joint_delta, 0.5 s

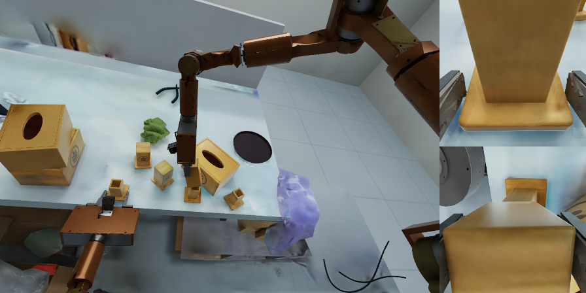R joints 45 70 -33 -72 128 75 -13, 642 -192 130, -34 -2 -94, 87 -38 -31, 42. L joints 45 102 -44 -85 55 53 -62, 660 7 16, 88 -31 -37, -33 -94 0, 54. Base. Head -27 53. Camera 332 -19 642, 52 -43 -74, -38 -89 26

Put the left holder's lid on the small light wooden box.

R485501499496491486499495 L500500500500500500500496 B500500500 E500500
